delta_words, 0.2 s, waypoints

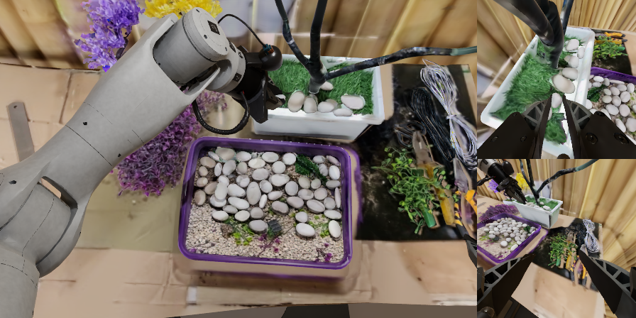R 386 652 154, -32 59 74, 92 0 40, 82. L 77 712 418, 58 80 16, 26 0 -97, 22. Camera 827, 0 92 38, 100 0 0

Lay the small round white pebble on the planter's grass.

L right 1 down 1 near 1 tipaway 0 open 8
